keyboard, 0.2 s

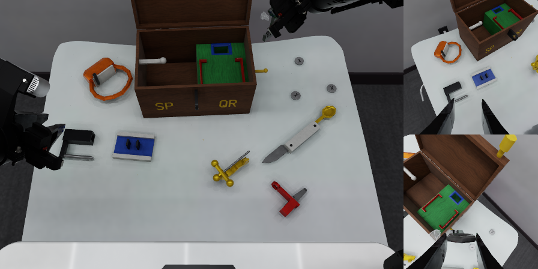R 131 429 440, -37 78 50, 69 -13 72, 34. L -231 469 238, 34 71 62, 88 0 -48, 31. Camera 691, 0 90 43, 100 0 0

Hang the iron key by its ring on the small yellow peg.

R> d17 f16 s3 q8 x11
